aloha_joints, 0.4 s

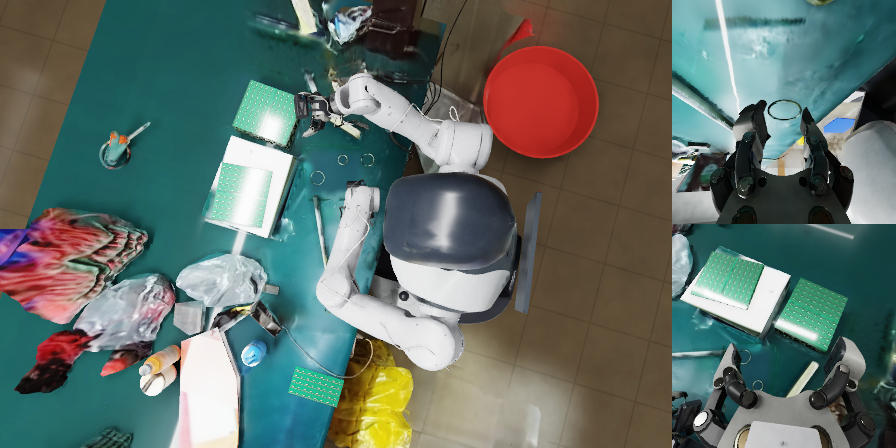R joints -87 -72 112 -118 -58 -24 67, 455 -343 250, 78 21 -60, 27 -96 2, 121. L joints 20 -99 22 -79 21 16 -78, 204 -59 51, -3 18 -98, -99 -16 0, 43. Camera 263 71 1505, 2 -7 -100, -99 -17 0
[0.353, -1.735, 0.379, -1.373, 0.364, 0.277, -1.356, 0.35, -1.511, -1.261, 1.953, -2.064, -1.011, -0.423, 1.165, 1.00]

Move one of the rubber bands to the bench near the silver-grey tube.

[0.381, -1.819, 0.436, -1.248, 0.325, 0.262, -1.293, 0.33, -1.511, -1.261, 1.953, -2.064, -1.011, -0.423, 1.165, 1.00]
